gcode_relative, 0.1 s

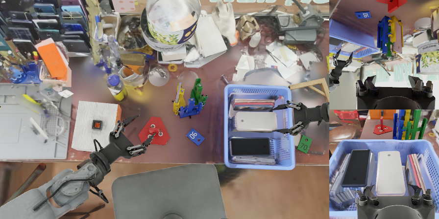R 350 -425 91, 14 72 -68, 98 -18 1, 78. L 375 33 279, 52 -77 -38, 83 56 0, 76. Camera 177 11 1228, 24 -4 -97, -18 -98 0

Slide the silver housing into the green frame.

T1 G91 G1 X-0.4 Y0.0 Z-0.1 A0.0 B0.0 C0.0 S78.7
T2 G91 G1 X0.0 Y0.0 Z0.0 A0.0 B0.0 C0.0 S75.9
